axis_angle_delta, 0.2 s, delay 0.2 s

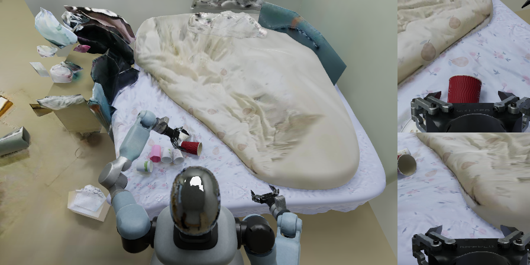R 304 -336 90, 78 20 -59, 26 -97 2, 104. L 571 62 114, -8 -73 -68, -99 16 -6, 104. Camera -177 -12 1299, 57 1 -82, 1 -100 0

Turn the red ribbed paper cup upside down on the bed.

left position: 1.2 -0.1 -0.2; rotation: 0.74 0.06 -0.67 6.6
